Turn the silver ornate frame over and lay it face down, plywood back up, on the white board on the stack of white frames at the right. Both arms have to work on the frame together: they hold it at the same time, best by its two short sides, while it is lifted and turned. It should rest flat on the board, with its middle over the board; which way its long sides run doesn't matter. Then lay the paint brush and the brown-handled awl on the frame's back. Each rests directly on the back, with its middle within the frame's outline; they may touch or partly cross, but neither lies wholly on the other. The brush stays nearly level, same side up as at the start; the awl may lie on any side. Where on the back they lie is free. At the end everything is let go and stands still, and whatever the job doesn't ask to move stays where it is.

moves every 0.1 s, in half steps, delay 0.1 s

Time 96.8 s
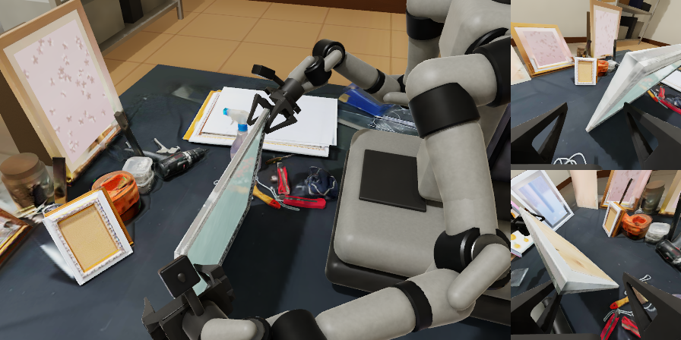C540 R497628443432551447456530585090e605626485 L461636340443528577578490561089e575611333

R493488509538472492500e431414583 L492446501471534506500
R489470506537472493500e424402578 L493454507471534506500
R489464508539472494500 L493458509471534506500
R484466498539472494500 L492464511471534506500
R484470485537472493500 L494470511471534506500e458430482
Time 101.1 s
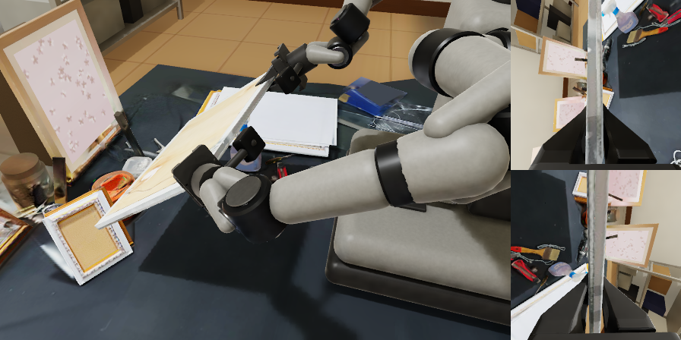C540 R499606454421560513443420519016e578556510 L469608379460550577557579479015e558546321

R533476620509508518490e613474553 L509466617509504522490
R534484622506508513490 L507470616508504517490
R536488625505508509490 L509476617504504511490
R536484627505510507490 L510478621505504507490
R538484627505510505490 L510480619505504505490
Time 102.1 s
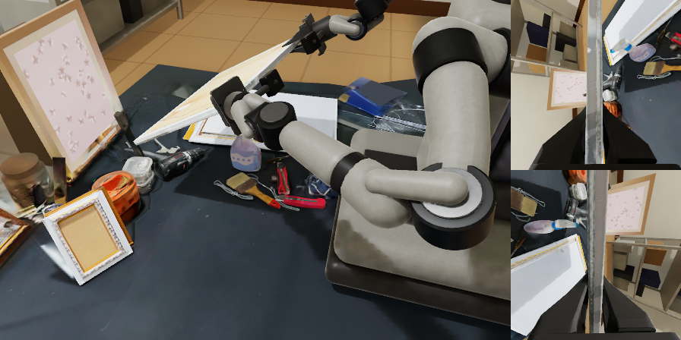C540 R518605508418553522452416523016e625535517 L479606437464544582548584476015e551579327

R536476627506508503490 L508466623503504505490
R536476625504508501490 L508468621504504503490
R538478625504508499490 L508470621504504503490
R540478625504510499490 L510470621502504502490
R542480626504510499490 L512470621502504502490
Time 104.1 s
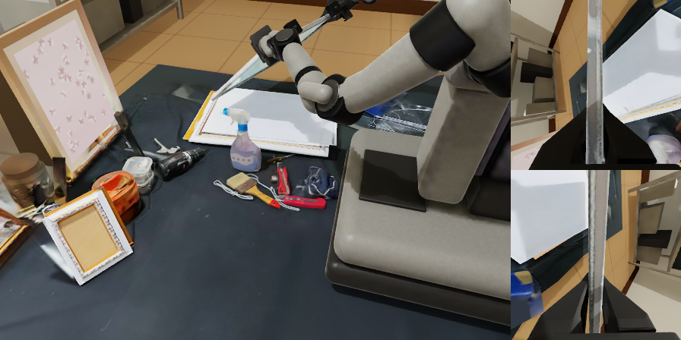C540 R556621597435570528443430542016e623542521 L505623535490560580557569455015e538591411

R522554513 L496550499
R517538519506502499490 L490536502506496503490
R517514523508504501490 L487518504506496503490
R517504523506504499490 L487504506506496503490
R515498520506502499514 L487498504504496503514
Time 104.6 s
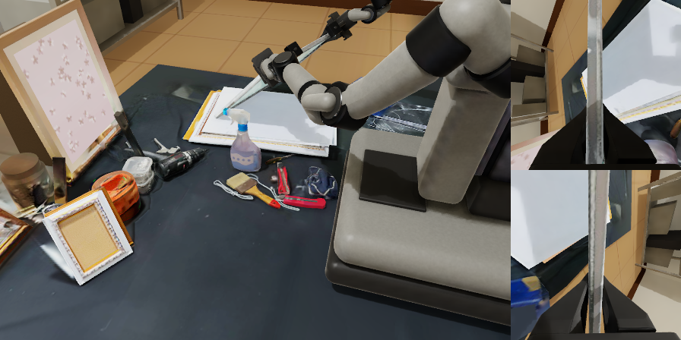C540 R557635596435571527442431543016e619550523 L506637534491561579557568454015e541595412

R515498520 L490500502
R529504508504502499507 L505508493504496501508
R532510489 L529514484
R540536478502500500509 L542542476502502500510
R542562476502500500512 L543572470500502498512
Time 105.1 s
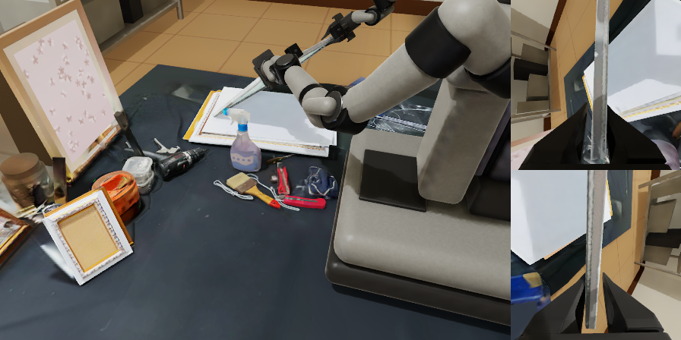C540 R562637596435571529442430542026e619551523 L507639532488559580556570456026e541597410

R540582474500500500515 L543590470503502496514
R536588473498498502508 L541592472505504497508
R532588476498496502511 L540590478505506497511
R527586480498496502507 L537588479505506495508
R523586481495496503511 L535584485507506495511
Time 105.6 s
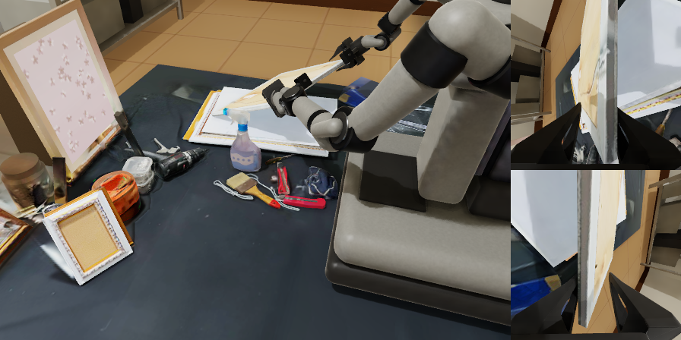C540 R572658590435571527441431542047e618563524 L515660525492558581557570456047e545605406

R518584485497496506508 L526584488505504495508
R512574490497498504508e499584492 L527570498505506495508
R510566487497498504500e504576488 L529558506507506497505
R510554489 L527542510507504497500e521496552
R511548492 L532534513505504495500
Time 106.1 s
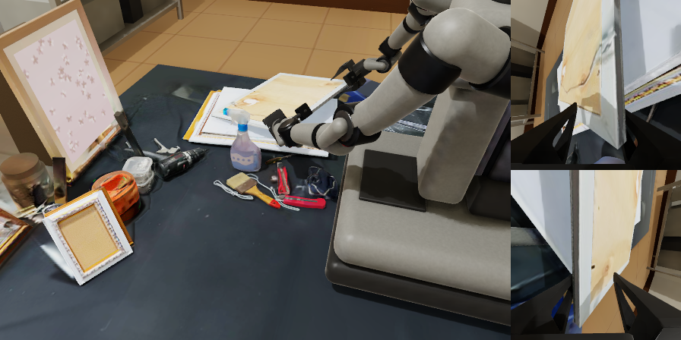C540 R576677587433571524442431542059e616582522 L517681519495557582557569456059e549606413

R503538494 L530528515505504495500
R503532494 L528524516505504497500
R510520487 L535510509
R519508481 L542496506505502497500
R522496485e525480508 L535504485e522540447
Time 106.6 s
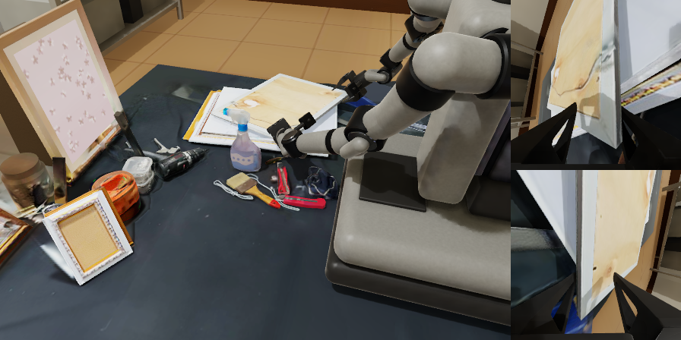C540 R578687583433571522441431543059e616592519 L523687521499555584557569456059e558613416

R518482499e531474511 L504504470e544560438
R527480494501498504500 L518498472
R536486487498494502500 L548502479
R536476479493492503500 L537482479
R530462478491490505500 L534468477
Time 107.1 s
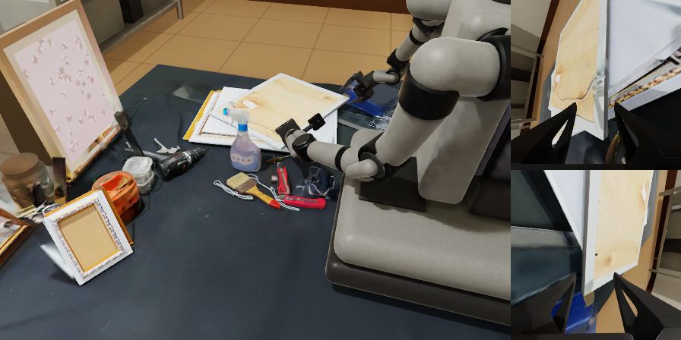C540 R583684579430569520442430542060e621587521 L527685516497554584556570457060e564622404

R527470494498494502500 L527486482
R528492502 L522508489
R513506494 L513512496
R505504497 L510506498
L510506500
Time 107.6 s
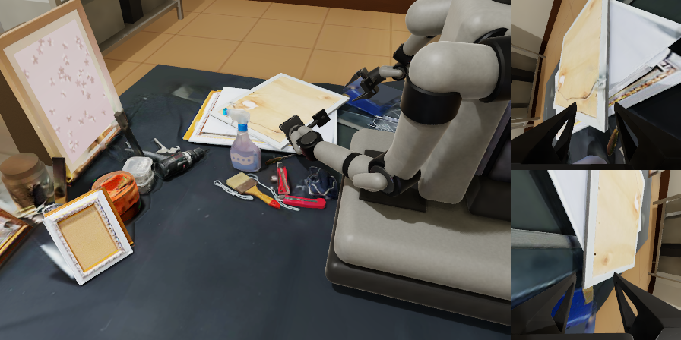C540 R586680577428568516442430541060e629583522 L530681514497554584556571457060e568625397

L510506500
L508502501
L506500501
hold
hold
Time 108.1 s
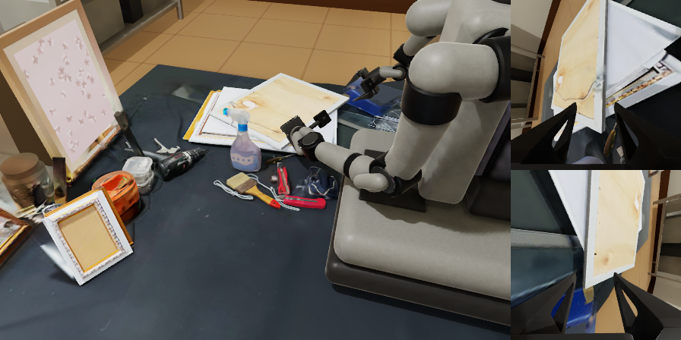C540 R586680577428568516442430541060e629582522 L531682513497554584557570456060e568626397

hold
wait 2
R492494487499496494500 L496488489500498500500
R482488473500492488500 L493476477
R463472452499482478495 L484456455500494500500
R445454449504478472495 L481444438500490500500
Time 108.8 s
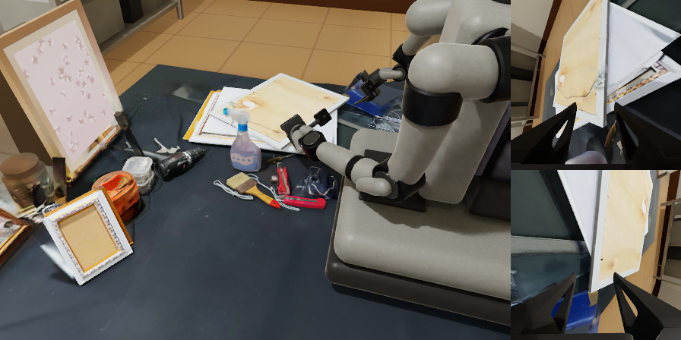C540 R586681571433573512436435541059e628576523 L530678510496554584558570457060e570627392

R432444443505472468492 L480442420500488500500
R433446437505472466495 L479450408498490500500
R435456423505470466494 L477458395498488500500
R434464413504468470500 L470462390498486500500
R429472408506466475500 L469468386498484500500
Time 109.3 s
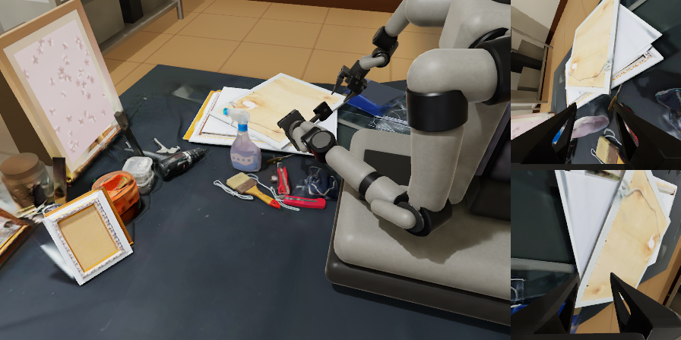C540 R571671556452588503415453525049e623555525 L525663493489554584561570463060e575629374

R425478406508464477500 L473470387498486500500
R418482401509462481500 L473472387498486500500
R416486398508464485500 L473474387498486500500
R417494391506464487500 L474474389498486500500
R416498388506462487500 L478476392498486500500
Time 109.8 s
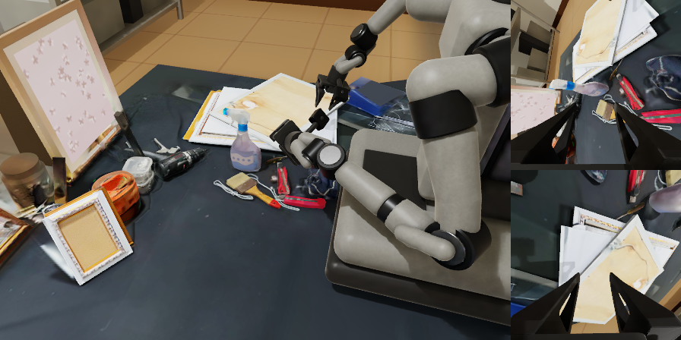C540 R554667531471596497404471495047e622551525 L517654465478554582566570472060e582626353

R411500390505462491500 L479478396498486500500e512456419
R412502386505464493500 L479480398498486500500e510450423
R415506382505464493500 L477478399498488502500
R411506377503462492500 L478476404500488502500
R406508385505464495500 L479484410504492501500
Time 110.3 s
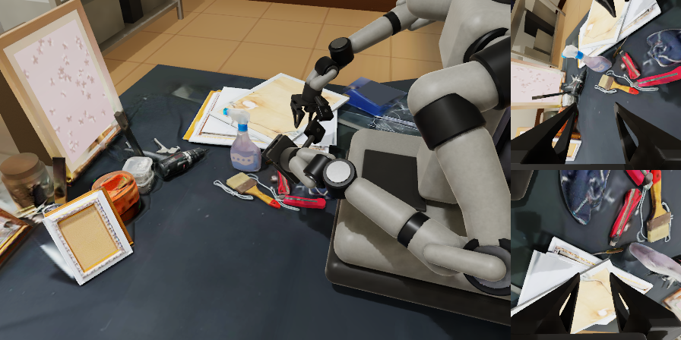C540 R532669501485599495410484461047e619579524 L508647435467554577570569481060e584612333

R441504435503480496500 L496490449498494500500e358308412
R442502431503478496500 L499484451498492500500e324258421
R435516432509474493500 L477474410489490504500e334234445
R416522398505470495500 L439462369484482514500e384254481
R424532400503472494500 L458472378489486506500e432306508
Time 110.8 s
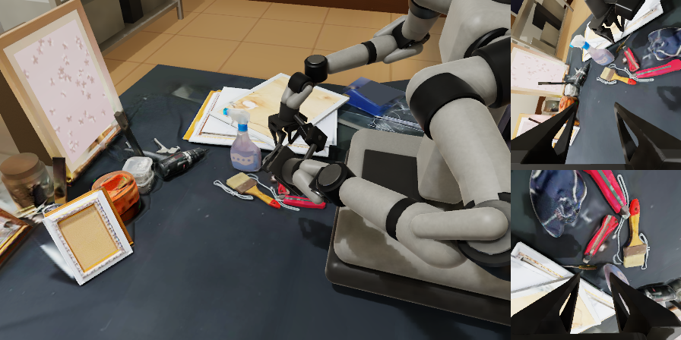C540 R517674481492600496420491441047e604599513 L507643421462553576573568489060e566579319

R431540423507478495500 L461466399495490505500
R442548439507482495500 L466466418499490506500
R454552443505486495500 L474472419499490504500
R461548452503488496500 L471472421499490504500
R462542454503488496500 L469470423499490504500
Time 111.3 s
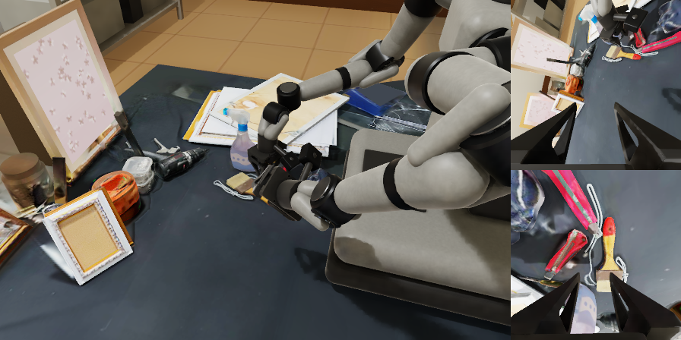C540 R505685466499600499428498430047e586608498 L501639399455555570573568493060e557549321

R474520472502492498500 L481476455499494504500e516474500
R486500486 L488484486e515496494
R492494499 L490484513503504505500
R497496506 L490486513503502505500
R497496504 L495490507
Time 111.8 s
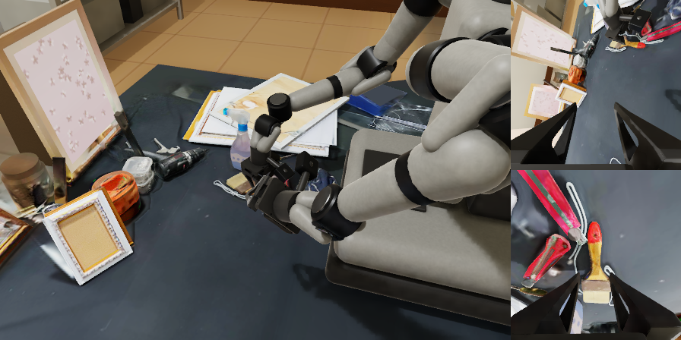C540 R500691459501600499431500428047e578609490 L498637387451556567573568496060e559542322

R497498506 L495490507
R497498504 L495494505
L497496504
L498496502
hold
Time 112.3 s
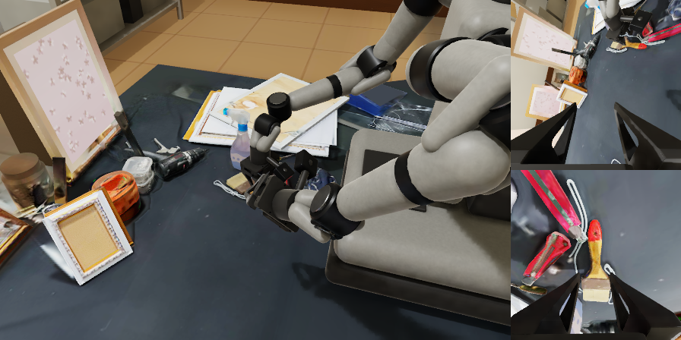C540 R500691460500600500432500427047e578609490 L497636388451555567572569496060e559542322

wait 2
R500506500
R500510500
R502514498
R501510494
R501512494
R503516494
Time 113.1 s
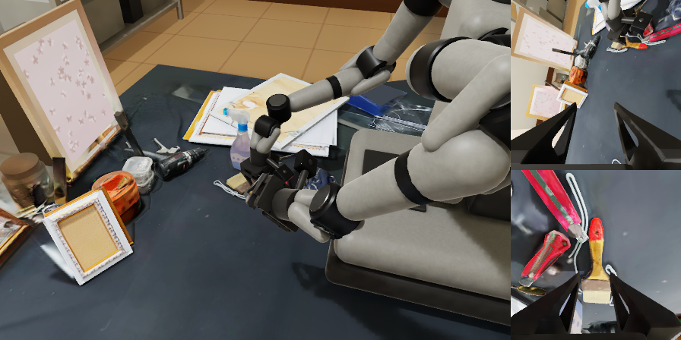C540 R500693460500600501432500427047e578609490 L497636388450555567572569496060e559542322

R503516496
R501514494
R501514496
R501514496
R501514496
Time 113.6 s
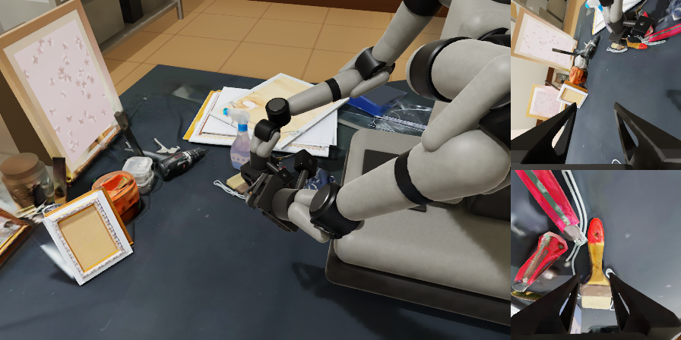C540 R500696460500600501432500427047e576609488 L497636388450555567572569496060e559542322

R501516496
R501516496
R501512496
R500508498
R498508498
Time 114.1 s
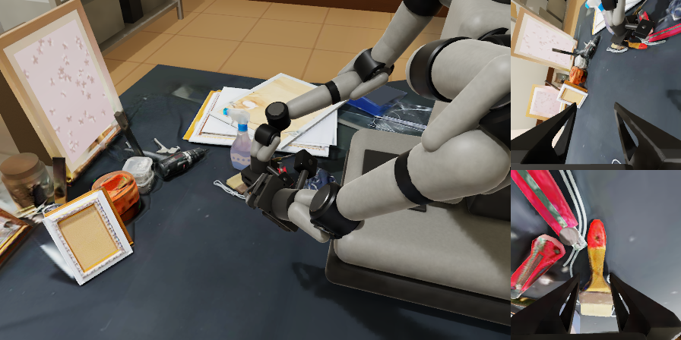C540 R500699460500600501432501426047e576609487 L497636388450555567572569496060e559542322

R500508498
R500504498498502500460
R498502498498502500460
R498502498498502500467
R501502496498500500476
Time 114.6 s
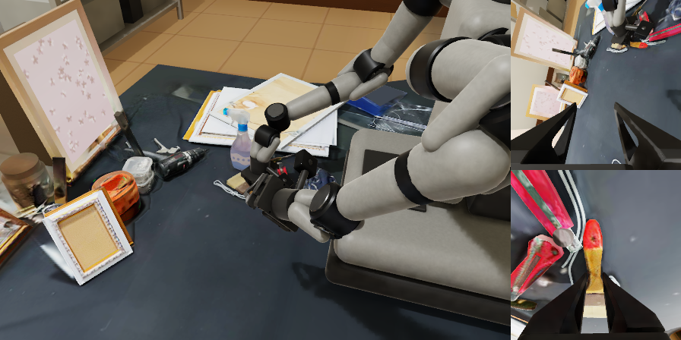C540 R500700460500600501432500427025e575609486 L497636388450555567572569496060e559542322

R501502496500500500476
R500502498500500500476
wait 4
R505488497
R507474495
R516446490500504500490
R526428492500506500490
